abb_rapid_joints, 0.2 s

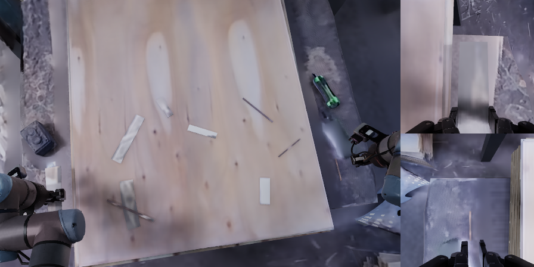R joints 56 -83 106 -113 -90 -33, 498 -507 165, 0 0 -100, 0 100 0, 17. L joints 90 -81 107 -116 -90 -1, 518 464 141, 0 0 -100, -3 100 0, 44. Camera 392 17 1141, 26 -4 -96, -14 -99 0
T_ROB_R: MoveAbsJ [55.6,-82.8,106.3,-113.0,-90.3,-33.3], vmax, fine, tool0;
T_ROB_R: g_MoveTo 17.4;
T_ROB_L: MoveAbsJ [89.9,-80.7,107.2,-116.1,-90.0,-0.9], vmax, fine, tool0;
T_ROB_L: g_MoveTo 44.0;

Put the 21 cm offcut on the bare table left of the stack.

T_ROB_R: g_MoveTo 18.2;
T_ROB_L: MoveAbsJ [97.3,-73.0,108.6,-125.2,-89.9,8.2], vmax, fine, tool0;
T_ROB_L: g_MoveTo 4.4;
